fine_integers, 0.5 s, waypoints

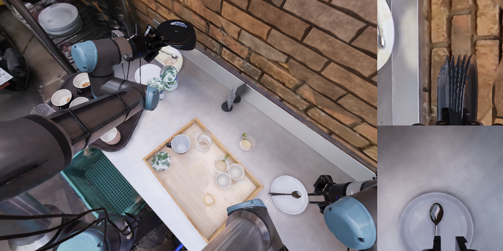R 226 -414 134, 0 0 -100, -99 -11 0, 19. L 710 166 277, 74 -54 -40, 32 -24 92, 14. Camera 165 3 766, 39 5 -92, 13 -99 0
22621,-41417,13431,23437,-20918,-5,1947,70972,16648,27746,18174,9205,6040,1394

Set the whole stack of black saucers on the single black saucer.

22627,-41402,13437,23437,-20922,-16,1972,60477,33187,20821,18161,9975,6416,0
